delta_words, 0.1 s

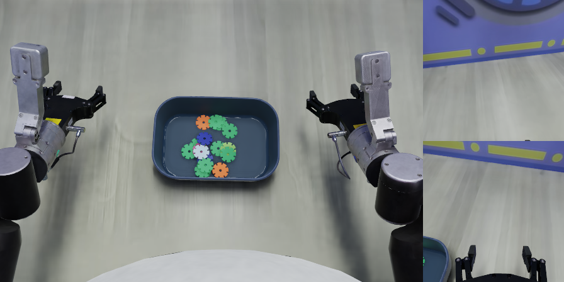R 225 722 315, -11 58 80, 99 -3 16, 69. L -241 718 321, 9 59 80, 99 1 -12, 69. Camera 860, 0 95 30, 100 0 0

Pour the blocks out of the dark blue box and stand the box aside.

R left 6 down 2 tipnear 2 ccw 1 tipright 1 close 17 L right 8 down 2 tipnear 2 cw 1 tipleft 1 close 17
